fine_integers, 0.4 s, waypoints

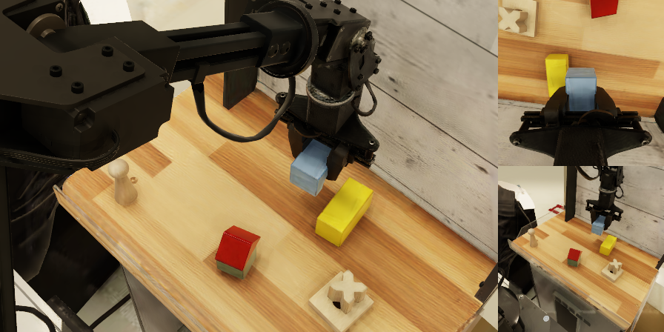R 340 16 83, 1 -1 -100, -14 99 -1, 29. Camera 36 -185 591, 41 39 -83, 69 -72 0
34028,1569,8298,-2276,31238,-114,2940

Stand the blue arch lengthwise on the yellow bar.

34574,-1735,6101,-2053,31299,10,0
